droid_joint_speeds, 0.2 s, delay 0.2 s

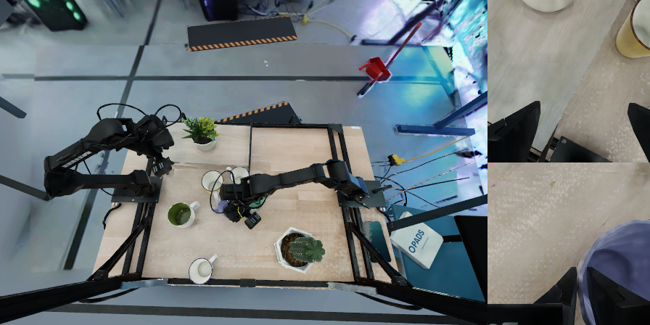R joints 7 129 107 -44 -14 -34, -108 59 87, -28 35 -89, 72 69 4, 7. L joints 29 52 65 -82 0 3, 81 312 234, 18 -30 -94, -90 -43 -3, 66. Camera -253 20 932, 41 0 -91, 2 -100 0

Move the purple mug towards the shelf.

[0.00, -0.03, 0.28, -0.31, 0.00, 0.00, 1.00, 0.00, 0.00, 0.00, 0.00, 0.00, 0.00, 0.17]
